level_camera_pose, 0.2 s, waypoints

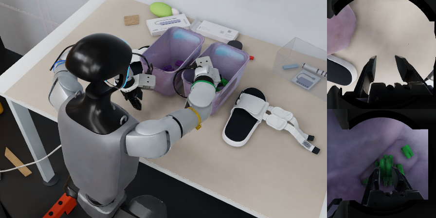R 153 881 916, 3 82 57, 98 -14 16, 25. L -79 880 841, 33 94 4, -2 5 -100, 44. Camera 929, 0 74 68, 100 0 0
R538720479503582557598486516025 L480720460533594504498505400044

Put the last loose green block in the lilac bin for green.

R538720479503582557598486516037 L480720460533594504498505400045
